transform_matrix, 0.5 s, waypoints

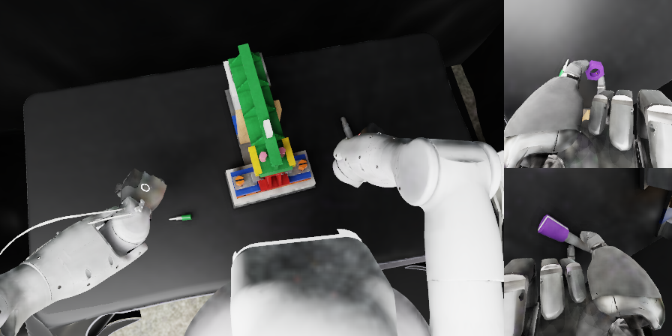R 474 -266 13, 9 15 -98, -29 95 12, 27, tips -44 -78 196, -40 -113 195, -23 -78 94, -2 -80 88, 17 -86 79. L 385 283 79, 10 32 -94, 96 -27 1, 30, tips -52 77 190, -52 119 192, -27 82 91, -7 83 86, 12 89 76. Camera 188 52 1101, 23 -3 -97, -13 -99 0
right matrix: -0.953 -0.287 0.092 0.474 -0.272 0.950 0.152 -0.266 -0.131 0.120 -0.984 0.013; gripper: 0.027; thumb: -0.044 -0.078 0.196; index: -0.040 -0.113 0.195; middle: -0.023 -0.078 0.094; ring: -0.002 -0.080 0.088; little: 0.017 -0.086 0.079
left matrix: 0.248 0.963 0.102 0.385 0.908 -0.268 0.322 0.283 0.338 0.013 -0.941 0.079; gripper: 0.030; thumb: -0.052 0.077 0.190; index: -0.052 0.119 0.192; middle: -0.027 0.082 0.091; ring: -0.007 0.083 0.086; little: 0.012 0.089 0.076

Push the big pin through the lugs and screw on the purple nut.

right matrix: -0.954 -0.287 0.091 0.473 -0.271 0.950 0.151 -0.266 -0.130 0.120 -0.984 0.013; gripper: 0.030; index: -0.040 -0.112 0.195; middle: -0.022 -0.078 0.094
left matrix: 0.243 0.967 0.080 0.382 0.916 -0.256 0.309 0.282 0.319 -0.002 -0.948 0.082; gripper: 0.022; index: -0.052 0.120 0.192
